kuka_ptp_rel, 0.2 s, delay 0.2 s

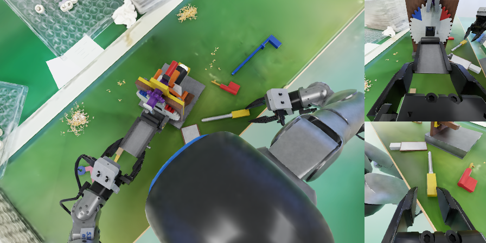R joints 5 -54 63 53 66 -74 54, 80 -232 25, 45 73 -52, 84 -55 -3, 32. L joints -32 65 -68 7 -48 -32 -30, 221 57 91, 24 -93 -27, -97 -25 1, 58. Camera 91 14 765, 14 -13 -98, -69 -72 0

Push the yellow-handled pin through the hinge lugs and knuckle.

R: PTP_REL {A1 -0.88, A2 0.18, A3 1.56, A4 -0.73, A5 -2.81, A6 0.57, A7 -4.46}
R: GRIP(31.5)
L: GRIP(17.3)
